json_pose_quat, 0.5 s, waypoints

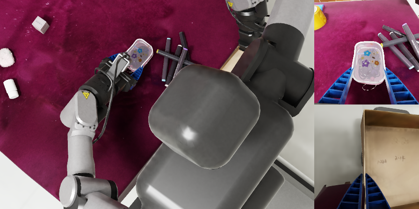R 31 -425 -39, -52 20 -83, 7 98 20, 6. L 342 -144 43, -4 -82 -58, -100 5 0, 62. Camera 63 100 1492, 9 -12 -99, -81 -59 0
{"right": {"position": [0.031, -0.425, -0.039], "rotation": [0.270, -0.006, -0.957, -0.105], "gripper": 0.006}, "left": {"position": [0.342, -0.144, 0.043], "rotation": [0.333, 0.613, -0.643, 0.318], "gripper": 0.062}}

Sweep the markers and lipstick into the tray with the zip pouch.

{"right": {"gripper": 0.000}, "left": {"position": [0.331, -0.147, 0.026], "rotation": [0.301, 0.671, -0.581, 0.348], "gripper": 0.051}}
